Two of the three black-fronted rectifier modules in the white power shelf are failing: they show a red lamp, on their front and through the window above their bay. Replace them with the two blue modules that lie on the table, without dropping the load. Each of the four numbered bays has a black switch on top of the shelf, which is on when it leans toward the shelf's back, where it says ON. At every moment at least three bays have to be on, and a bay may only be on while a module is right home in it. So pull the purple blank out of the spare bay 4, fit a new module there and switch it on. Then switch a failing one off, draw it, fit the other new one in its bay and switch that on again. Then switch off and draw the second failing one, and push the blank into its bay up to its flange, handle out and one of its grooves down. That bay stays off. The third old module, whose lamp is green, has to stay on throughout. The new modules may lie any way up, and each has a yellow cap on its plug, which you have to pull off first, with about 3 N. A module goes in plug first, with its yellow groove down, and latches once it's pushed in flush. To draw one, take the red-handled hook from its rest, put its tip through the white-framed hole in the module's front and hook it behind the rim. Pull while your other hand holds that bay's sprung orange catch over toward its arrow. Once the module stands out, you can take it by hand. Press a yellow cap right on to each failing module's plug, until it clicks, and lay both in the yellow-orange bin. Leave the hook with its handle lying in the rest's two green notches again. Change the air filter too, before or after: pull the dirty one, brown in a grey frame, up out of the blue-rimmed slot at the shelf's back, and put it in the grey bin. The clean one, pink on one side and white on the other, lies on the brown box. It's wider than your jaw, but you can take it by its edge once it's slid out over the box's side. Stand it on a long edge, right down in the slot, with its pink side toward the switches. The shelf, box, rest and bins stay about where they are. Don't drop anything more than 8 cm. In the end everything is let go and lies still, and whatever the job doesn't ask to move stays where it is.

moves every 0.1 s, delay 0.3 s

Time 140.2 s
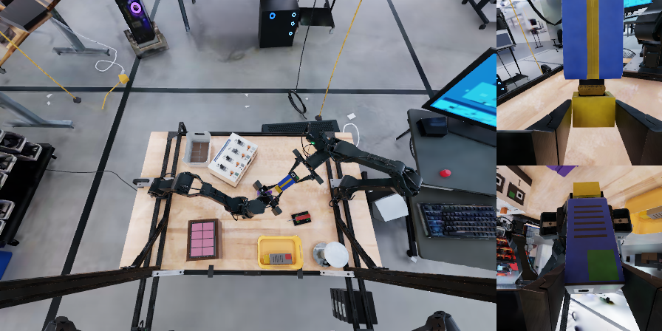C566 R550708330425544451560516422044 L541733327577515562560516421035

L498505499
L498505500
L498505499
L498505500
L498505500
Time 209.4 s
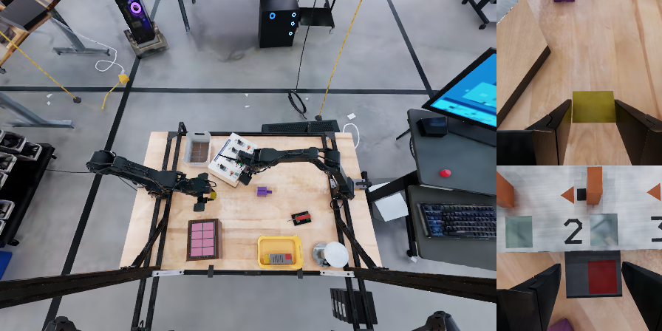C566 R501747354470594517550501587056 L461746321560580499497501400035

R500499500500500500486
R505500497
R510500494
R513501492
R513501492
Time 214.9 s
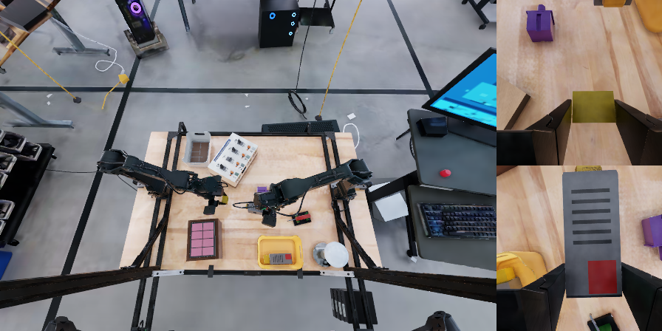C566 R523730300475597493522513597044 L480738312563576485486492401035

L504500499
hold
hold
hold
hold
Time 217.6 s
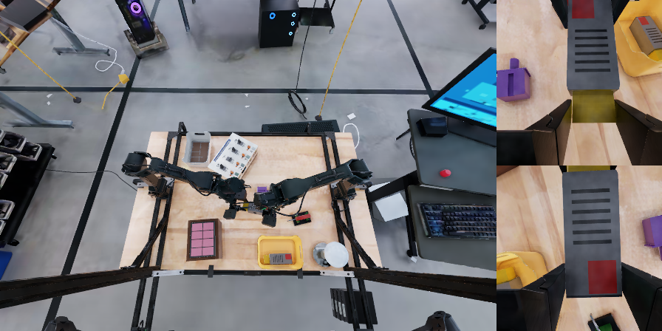C566 R523730300475597492522513597044 L501733305563574474477486404035

L502498500
L502498500
L502498499
L502497499
L501498499
L502498500
L501498500
L501498500
L501499499
L500500499
L500499500500499499525
L501499500500499499525
L501499500500500499519
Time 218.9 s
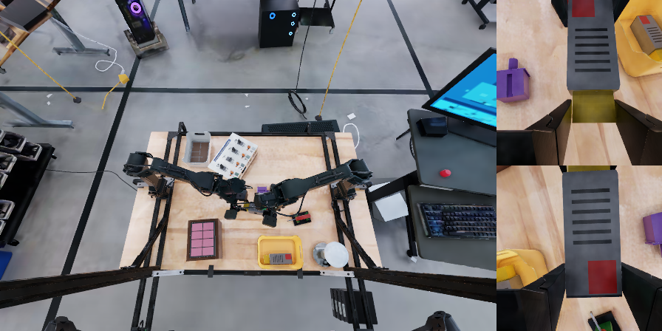C566 R524730300476597492522514597044 L502734305562574474477486404035

hold
hold
hold
hold
L500488500
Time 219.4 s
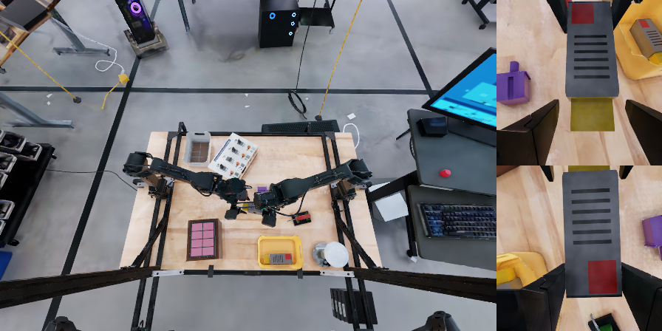C566 R523730300475597492523514596044 L502733305563573475478486404058

L500475500
L500467500
L500468500
L500481500
L500493500
hold
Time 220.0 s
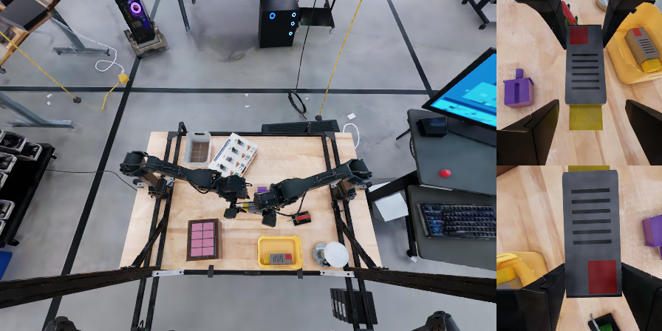C566 R523730300475597492523513596044 L502724304563573475478486404058

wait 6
R504501491501498499490
R513500467502495497490
R527499441504491494490
R541497425505488493490
R548497427507487494490
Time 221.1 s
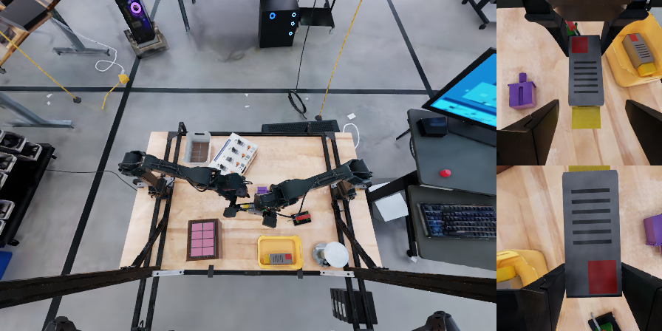C566 R524730297476597493521512597044 L502721305563573475478486404058

R546497440507488496490
R533498463505492498490
R514499486502497499490
R502500498
hold
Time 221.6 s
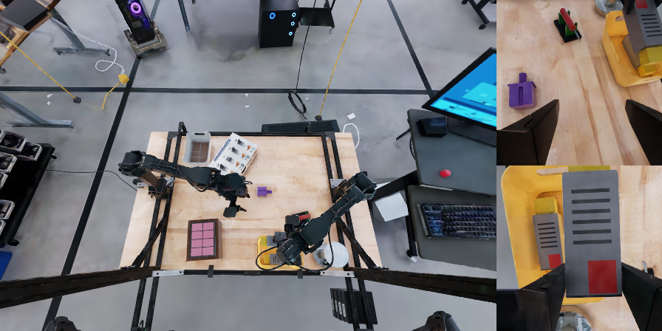C566 R544729265486599499502501600044 L502721305563573475478486404058

hold
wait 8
L495499496499499501500
L481500488498499506500
L462502478497500512500
L445502473496499516500
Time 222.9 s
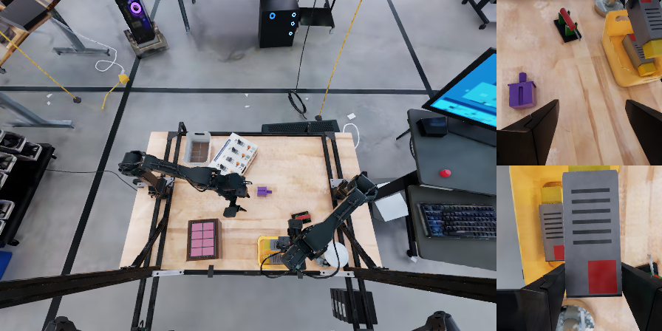C566 R546729264487599500500500600044 L502721305563573475478486404058

L432503473497499519500
L426502479499498520500
L427502486500497519500
L434502492501497516500
L448502497502498513500
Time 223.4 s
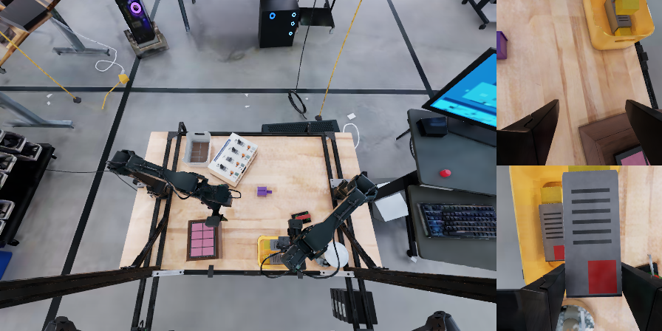C566 R546729264487599500500500600044 L478721294545585472484477404058

L467501500502498508500
L486501501501499503500
L497500500
hold
hold
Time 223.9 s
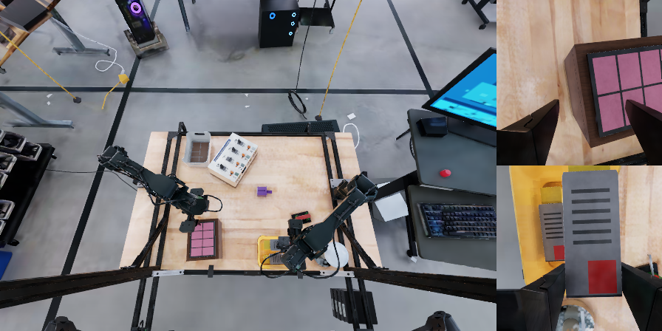C566 R546729264487599500500500600044 L453721291527593475493476403058

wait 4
L498501495501499503500
L492501482504498509500
L483501468508496516500
L476503459512495519500
L471504457515494517500
L472505464515495512500
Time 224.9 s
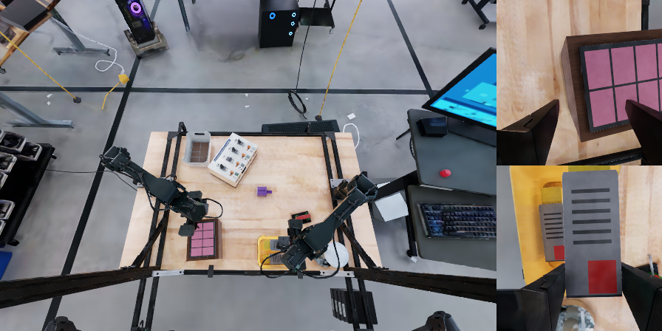C566 R546729264486599500500500600044 L452721288523595477494478403058

L480504477511496506500
L492502491505498502500
L499500498
hold
hold
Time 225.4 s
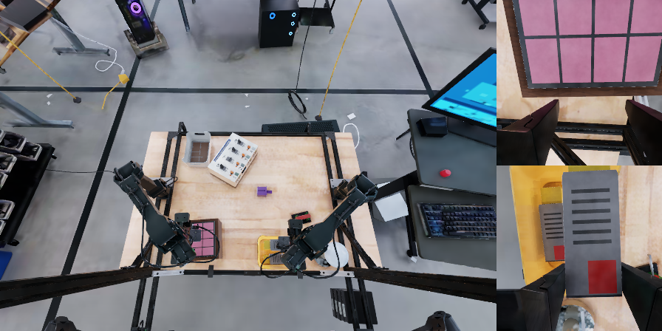C566 R546729264486599500500500600044 L439723269500600500506500400058

hold
R500506499
R501512499
R500515500
R499515500
R499515499
R500515500
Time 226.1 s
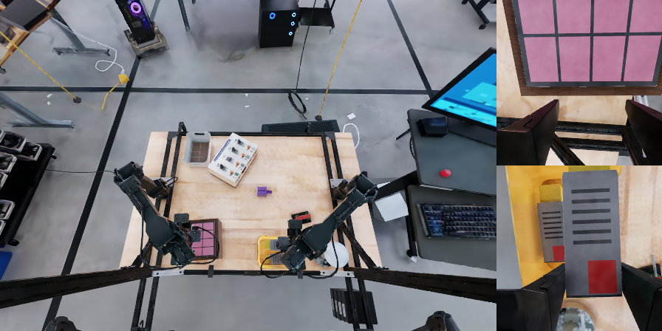C566 R547732264487599500500500600044 L439723269500600501507501400058

R500512500
R500512500
R500513500
R500514500
R499514499
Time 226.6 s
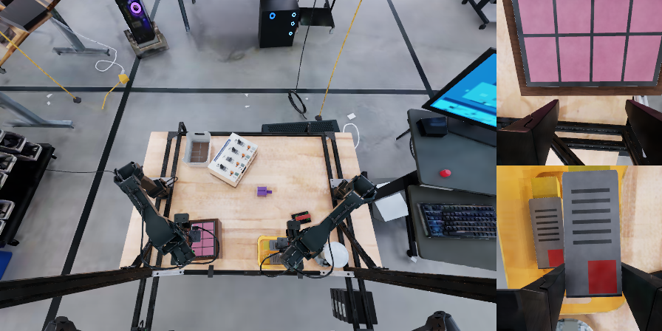C566 R546739264487599500500500600044 L439723269500600501507501400058

R499515499
R500515499
R500512499
R500509500
R499508500
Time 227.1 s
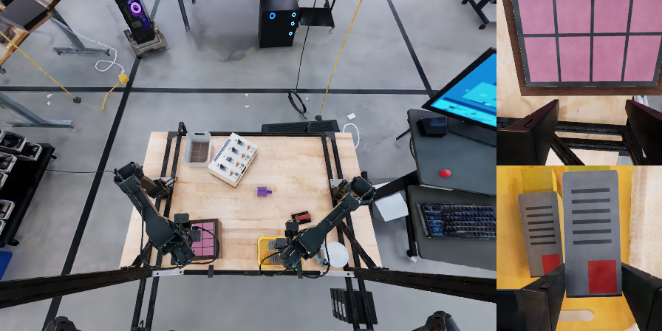C566 R546746264487599500500500600044 L439723269500600501507501400058

R499505500
R500503500
R500501500500501500514
R500500500500500500508
R499499500500500500505
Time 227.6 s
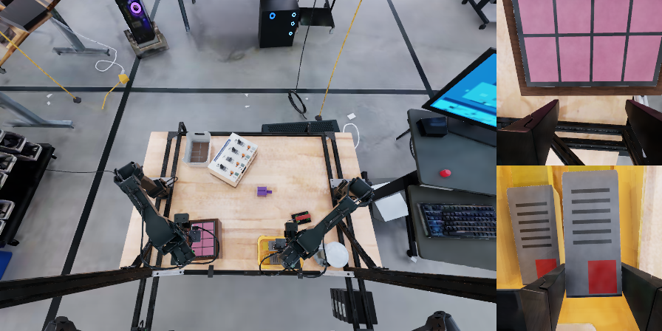C566 R547751264487599500500500600044 L439723269500600501507501400058

hold
hold
hold
hold
R501478501
